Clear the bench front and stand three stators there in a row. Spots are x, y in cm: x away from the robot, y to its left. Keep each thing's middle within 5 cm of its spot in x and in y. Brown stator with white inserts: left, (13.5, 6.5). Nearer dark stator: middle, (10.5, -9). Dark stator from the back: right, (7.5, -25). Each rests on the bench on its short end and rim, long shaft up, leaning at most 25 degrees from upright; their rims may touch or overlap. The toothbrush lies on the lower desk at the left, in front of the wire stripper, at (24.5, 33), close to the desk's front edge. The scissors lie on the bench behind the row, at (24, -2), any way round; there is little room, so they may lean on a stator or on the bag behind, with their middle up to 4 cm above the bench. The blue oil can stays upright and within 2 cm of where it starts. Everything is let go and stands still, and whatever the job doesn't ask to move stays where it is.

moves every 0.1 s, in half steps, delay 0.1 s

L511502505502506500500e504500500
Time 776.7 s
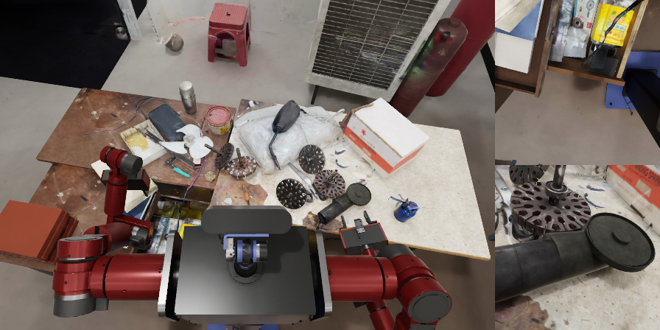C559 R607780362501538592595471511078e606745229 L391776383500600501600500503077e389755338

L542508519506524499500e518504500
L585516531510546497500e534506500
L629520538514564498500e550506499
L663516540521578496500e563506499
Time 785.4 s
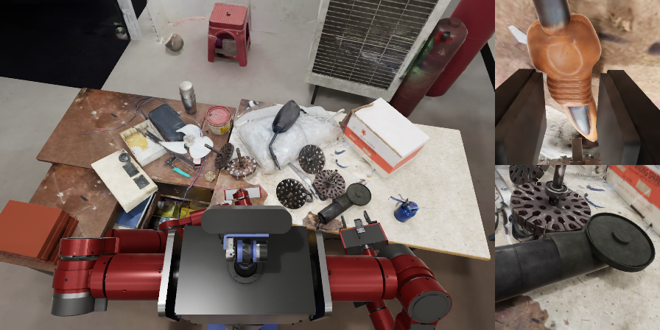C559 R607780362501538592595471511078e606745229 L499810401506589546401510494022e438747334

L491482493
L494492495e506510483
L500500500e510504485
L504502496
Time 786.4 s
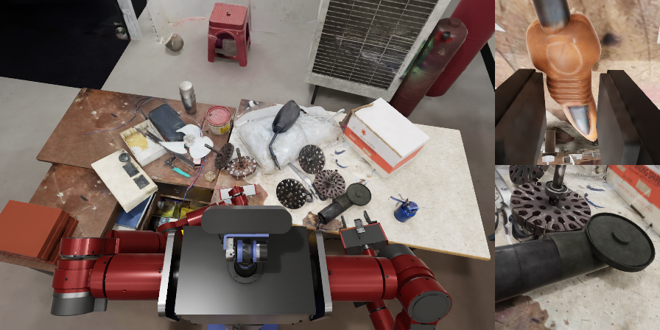C559 R607780362501538592595471511078e606745229 L488809402501591541403510480022e434750333

L328492546480434496500e429496545
L427490524494474499500e470496521
L487496507
hold
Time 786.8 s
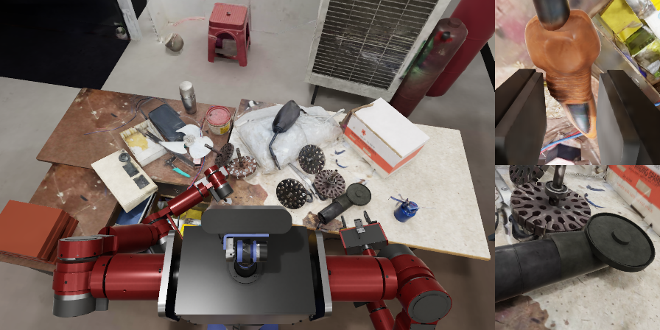C559 R607780362501538592595471511078e606745229 L461808409490595528417507445022e423750341

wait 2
L478506516504490500500e494500503
L418520553510466503500e481496512
L348534586515444508500e468490521
L307538592519432510500e461484526
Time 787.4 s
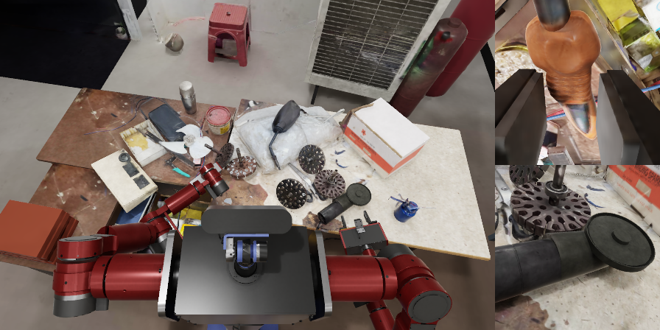C559 R607780362501538592595471511078e606745229 L448812417483594531429510431022e420749342

L301532575519434508500e459482528
L330524550515448506500e463484522
L393514525510468505500e476488514
L459504506504488502500e491494505
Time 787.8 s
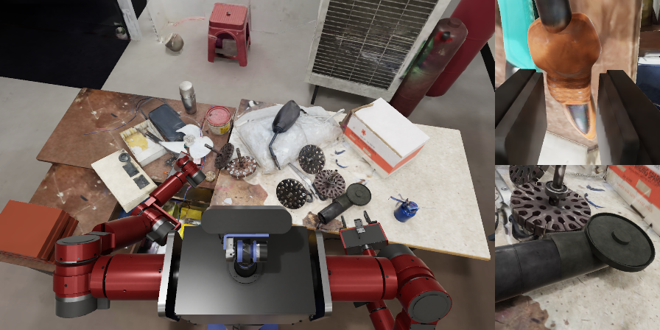C559 R607780362501538592595471511078e606745229 L411818431464588531464518409022e412746347

L492500501
hold
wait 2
L500512500
L500522500
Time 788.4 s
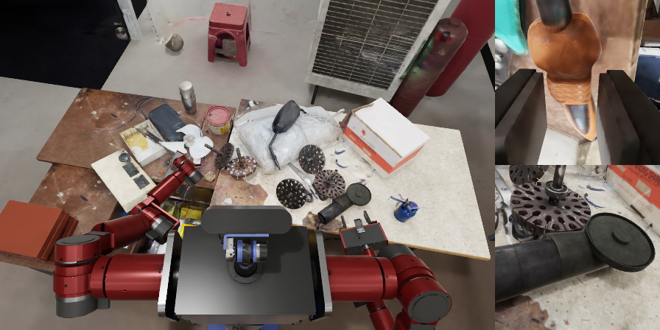C559 R607780362501538592595471511078e606745229 L408819432463588531466519408022e411746347

L500512500
L502510500
L502518500
L500514500
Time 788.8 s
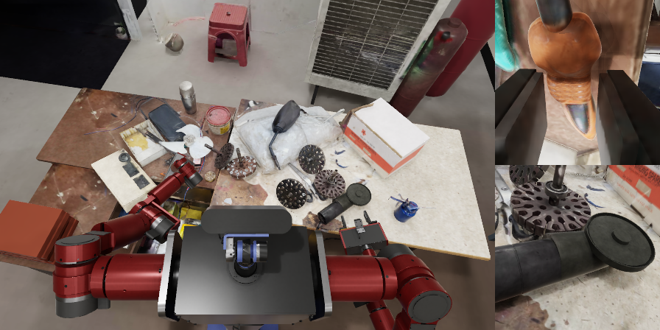C559 R607780362501538592595471511078e606745229 L408823432463588531466519408022e412745348

L500508500
L500508500
L500506500500500500514
L502502500500500500510
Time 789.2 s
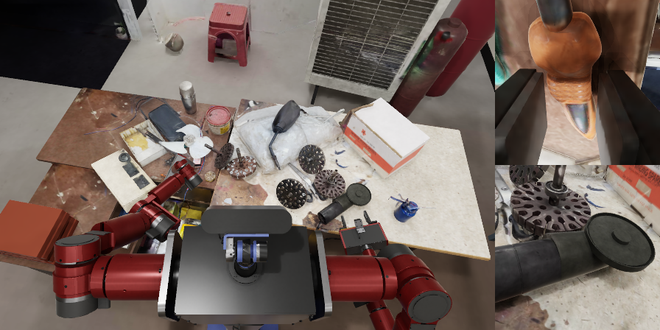C559 R607780362501538592595471511078e606745229 L408825431463588531466518408026e412744349

hold
hold
hold
hold
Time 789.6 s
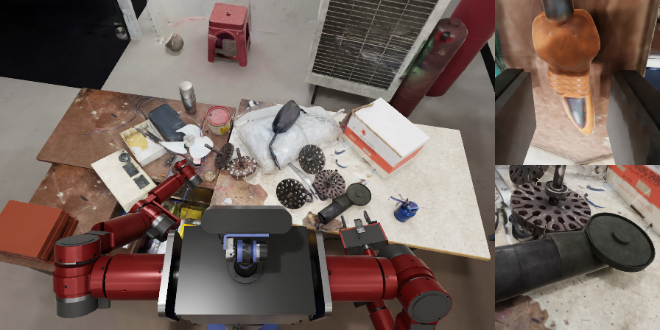C559 R607780362501538592595471511078e606745229 L408825432463588531466518408031e412744349

hold
L504490496
L507480493
L509482491500500500530
L509482493500500500530
L509480493500500500529
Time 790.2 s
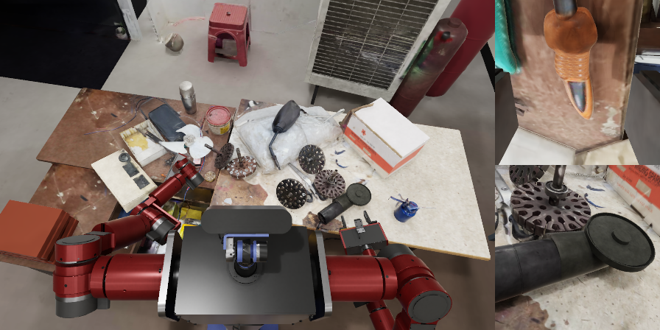C559 R607780362501538592595471511078e606745229 L409821430463587531466519408055e412746347

L509480491500500500516
L507490495
hold
hold
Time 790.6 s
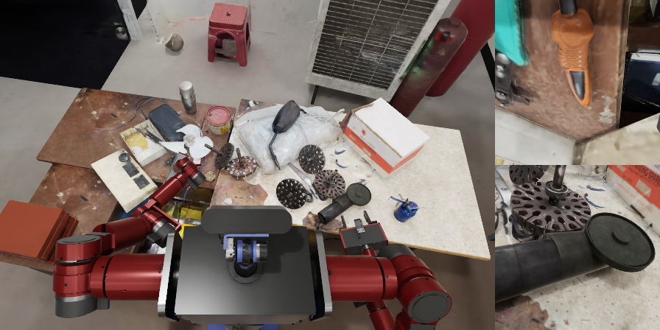C559 R607780362501538592595471511078e606745229 L411818429463587531467519408078e413748345

hold
L525494513506512501500e505506494
L592474542520544502500e515520477
L679444558538578504500e527536457
L748410535550594503500e535544441
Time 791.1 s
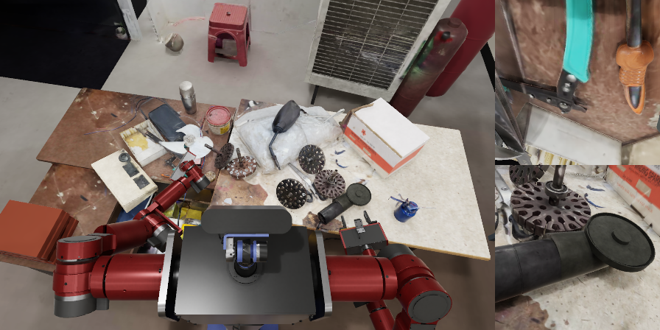C559 R607780362501538592595471511078e606745229 L426812437472582550444529422078e415751341

L773386491552590502500e537542436
L738386459546574499500e534532443
L647420460530546497500e520520462
L551472479510516497500e506508485
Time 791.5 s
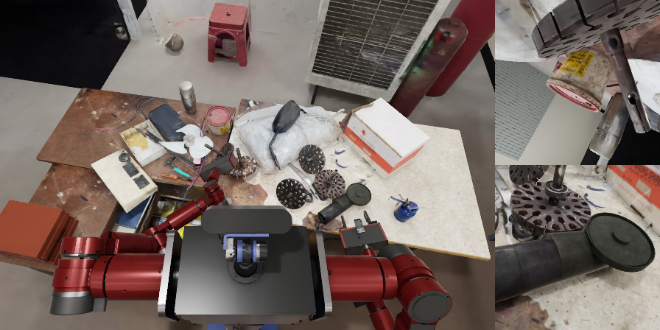C559 R607780362501538592595471511078e606745229 L477788436513556582413546483078e422759330

L507498495
hold
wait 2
L529498511506518515500e494488521
L569500528518552540500e481466560
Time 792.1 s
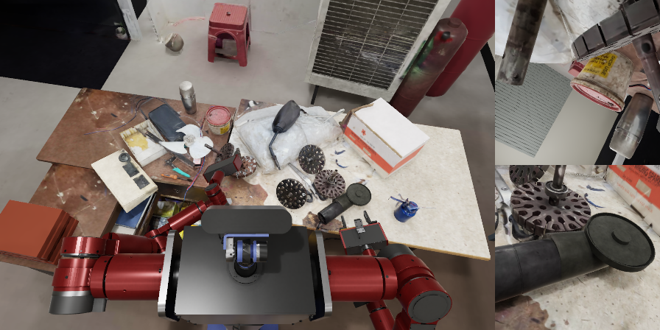C559 R607780362501538592595471511078e606745229 L483786434518553583411545491078e422759330

L559502533519554544500e477462564
L516500520510522521500e487480531
L499496506
hold
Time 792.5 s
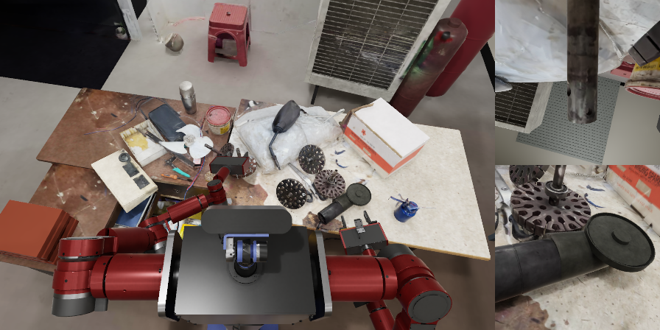C559 R607780362501538592595471511078e606745229 L492787439529551581405525519078e419754338

hold
hold
L501506510500500500484
L502510516502500498484
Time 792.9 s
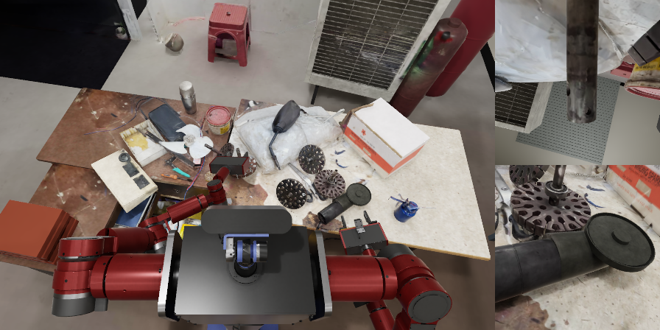C559 R607780362501538592595471511078e606745229 L492787439529551581405525519072e419753338

L504510519502500498483
L504512519500500498487e522492500
L504510519e522490500
L504512517
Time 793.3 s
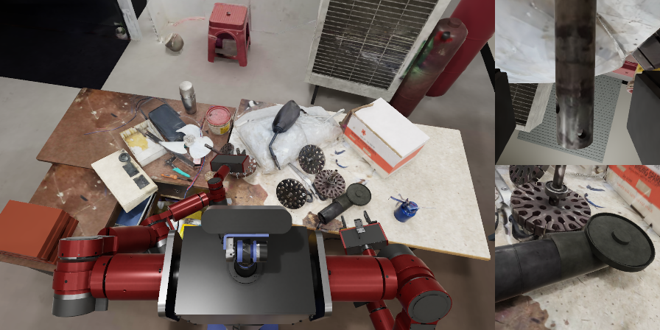C559 R607780362501538592595471511078e606745229 L493790443530549582405526520050e421752339

L503504512
L503502508
L503504508
L502502504500498498460
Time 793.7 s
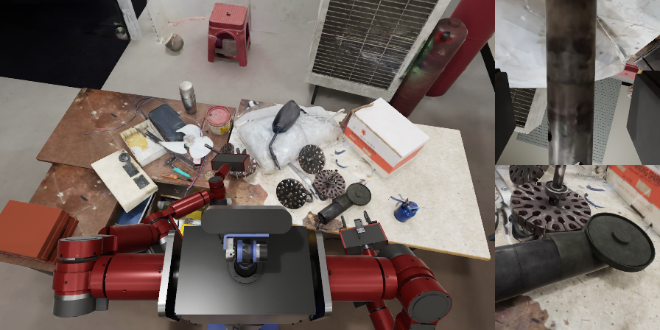C559 R607780362501538592595471511078e606745229 L493791445530549582405526519050e423749341

L500500500500498498460
L500500500500500500467
L500500500500500500484
L500500500500500500484
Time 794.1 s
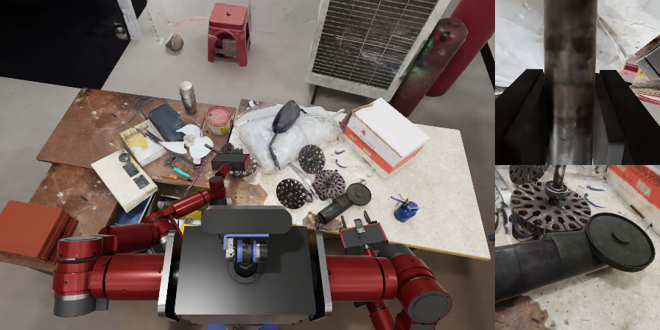C559 R607780362501538592595471511078e606745229 L493791446530549582405526519016e424749341

L500500500500500500484
L501492494
L503486486
L506482485
L504482484
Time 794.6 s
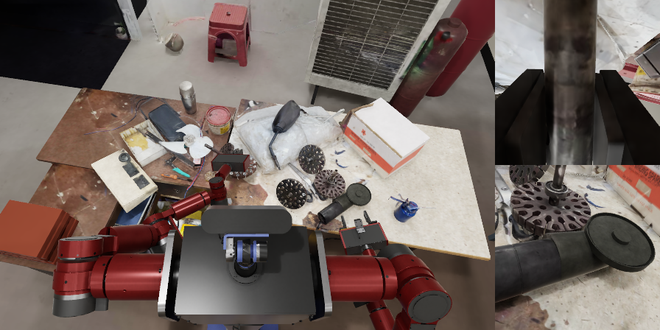C559 R607780362501538592595471511078e606745229 L493790444530549582405526519016e423750340

L504484484
L503484486
L503482486
L504482484
